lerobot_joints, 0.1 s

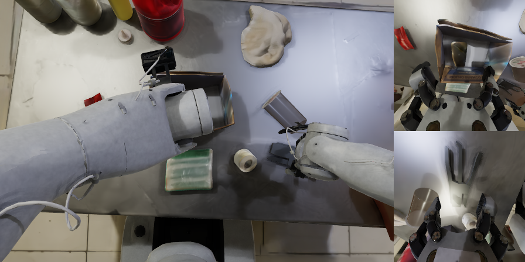R joints -145 41 121 -118 165 13 -59, 306 -300 66, -4 -19 -98, -98 19 0, 87. L joints 137 92 -130 -96 -116 42 4, 435 42 162, 30 8 -95, 26 -97 0, 109. Camera 299 2 861, 9 -2 -100, 2 -100 2
{"right_j1.pos": -145.0, "right_j2.pos": 40.7, "right_j3.pos": 120.7, "right_j4.pos": -117.5, "right_j5.pos": 165.3, "right_j6.pos": 12.5, "right_j7.pos": -58.9, "right_grip.pos": 72, "left_j1.pos": 136.7, "left_j2.pos": 91.9, "left_j3.pos": -130.3, "left_j4.pos": -95.7, "left_j5.pos": -115.7, "left_j6.pos": 42.3, "left_j7.pos": 4.2, "left_grip.pos": 90}

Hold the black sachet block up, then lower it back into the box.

{"right_j1.pos": -145.0, "right_j2.pos": 40.7, "right_j3.pos": 120.7, "right_j4.pos": -117.5, "right_j5.pos": 165.3, "right_j6.pos": 12.5, "right_j7.pos": -58.9, "right_grip.pos": 73, "left_j1.pos": 140.9, "left_j2.pos": 93.5, "left_j3.pos": -128.8, "left_j4.pos": -94.1, "left_j5.pos": -115.4, "left_j6.pos": 40.1, "left_j7.pos": 6.5, "left_grip.pos": 67}
